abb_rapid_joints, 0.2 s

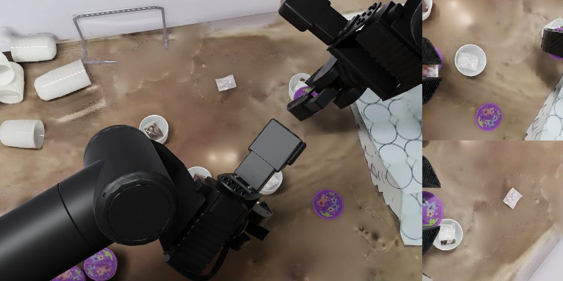R joints -62 -42 65 -92 -77 72 -11, 510 -159 80, 26 22 -94, 66 -75 1, 46. L joints -52 28 -72 -109 96 65 49, 359 -41 66, 27 -34 -90, -79 -61 -1, 17. Camera 157 61 828, 38 -8 -92, -19 -98 0
T_ROB_R: MoveAbsJ [-61.7,-42.3,64.8,-92.3,-77.3,72.0,-10.9], vmax, fine, tool0;
T_ROB_R: g_MoveTo 45.7;
T_ROB_L: MoveAbsJ [-52.1,28.3,-71.9,-108.9,96.2,64.9,48.9], vmax, fine, tool0;
T_ROB_L: g_MoveTo 16.8;

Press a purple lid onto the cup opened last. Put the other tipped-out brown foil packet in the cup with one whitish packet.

T_ROB_R: MoveAbsJ [-60.9,-38.1,60.2,-83.7,-83.1,72.5,-19.8], vmax, fine, tool0;
T_ROB_R: g_MoveTo 39.8;
T_ROB_L: MoveAbsJ [-50.4,24.1,-70.2,-103.7,101.3,60.5,57.8], vmax, fine, tool0;
T_ROB_L: g_MoveTo 10.1;
